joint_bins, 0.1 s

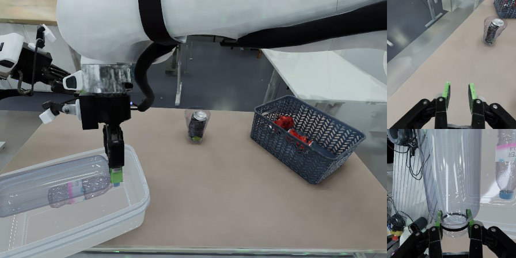R joints 47 24 17 -85 13 95 -48, 219 173 181, -40 -2 -92, 85 37 -37, 40. L joints -60 -51 63 -151 -2 154 68, 502 336 220, 42 -68 -60, -85 -52 0, 34. Camera -88 35 552, 78 -5 -62, -2 -100 6

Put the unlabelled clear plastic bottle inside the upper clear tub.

129 129 129 130 127 128 127 118 128 128 128 128 128 128 128 99
